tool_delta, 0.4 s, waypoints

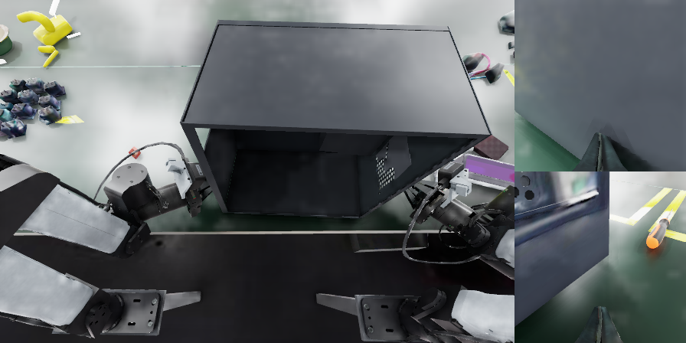R 345 491 222, -55 27 79, 82 2 57, 0. L -89 487 221, 86 24 45, 47 0 -88, 0. Camera 554, 0 89 45, 100 0 0

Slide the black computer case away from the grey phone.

R500500500500500500500 L528526518486509507500
